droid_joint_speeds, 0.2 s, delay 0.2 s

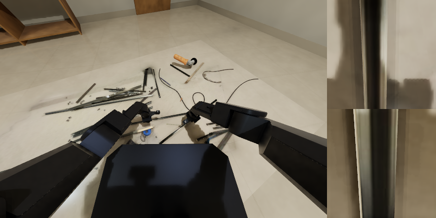R joints -41 16 80 -38 41 49 -9, 530 -213 26, 2 0 -100, 81 59 2, 15. L joints 31 -10 -39 41 -10 -51 -42, 529 145 46, 2 -4 -100, -98 -20 -1, 45. Torso joints 328. Base. Camera 220 26 751, 50 -1 -87, -1 -100 1

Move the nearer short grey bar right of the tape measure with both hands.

[-0.01, -0.02, 0.01, 0.03, 0.00, -0.01, -0.02, 1.00, 0.00, 0.00, 0.00, 0.00, 0.00, 0.00, 0.00, 0.54, 0.000, 0.000, 0.000, 0.00]
